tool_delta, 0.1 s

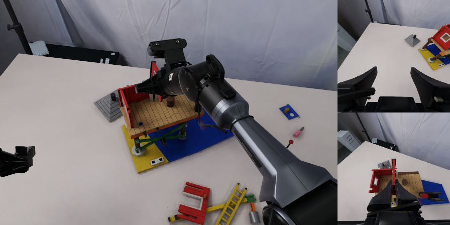R -20 473 460, -34 70 63, 92 12 36, 6. L -359 519 289, -1 70 71, 100 1 0, 87. Camera 734, 0 79 61, 100 0 0

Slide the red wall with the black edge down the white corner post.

R499501502500499500494 L500500500500500500501
